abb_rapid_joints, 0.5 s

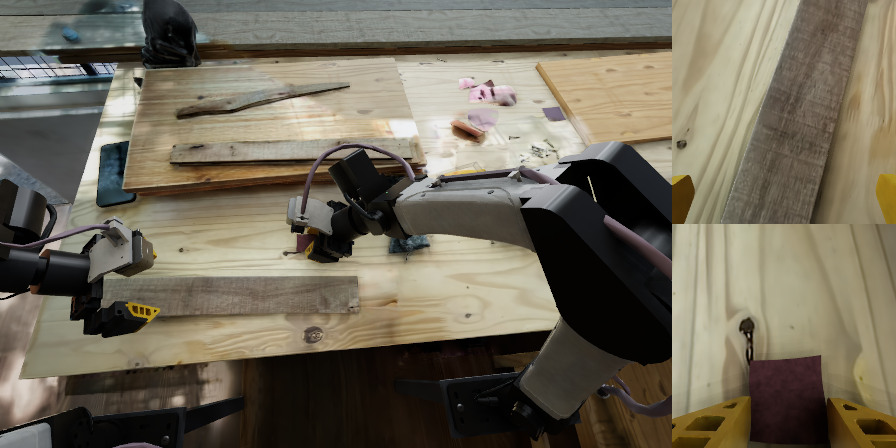R joints 34 114 60 -8 -29 -41, 304 -7 13, 7 63 -77, 99 -14 -2, 37. L joints 11 82 46 -57 37 85, 221 253 85, 7 -59 -80, -96 -26 11, 93. Camera 65 -11 577, 43 -7 -90, -9 -100 4
T_ROB_R: MoveAbsJ [33.8,113.6,59.7,-8.4,-28.6,-40.6], vmax, fine, tool0;
T_ROB_R: g_MoveTo 37.1;
T_ROB_L: MoveAbsJ [10.6,82.2,45.9,-57.0,36.8,85.2], vmax, fine, tool0;
T_ROB_L: g_MoveTo 93.3;

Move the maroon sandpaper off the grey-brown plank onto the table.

T_ROB_R: MoveAbsJ [34.0,114.8,62.0,-7.9,-30.9,-41.4], vmax, fine, tool0;
T_ROB_R: g_MoveTo 62.4;
T_ROB_L: MoveAbsJ [-14.7,77.3,39.5,-40.6,28.4,76.9], vmax, fine, tool0;
T_ROB_L: g_MoveTo 94.0;
